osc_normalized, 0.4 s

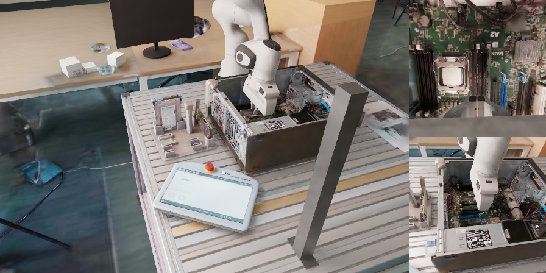R 355 188 86, 5 -12 -99, 76 65 -4, 1. Camera 1487 402 812, -74 -28 -60, -36 93 0

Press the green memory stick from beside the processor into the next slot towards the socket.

[0.001, 0.002, 0.000, -0.001, 0.002, -0.003, 1.00]
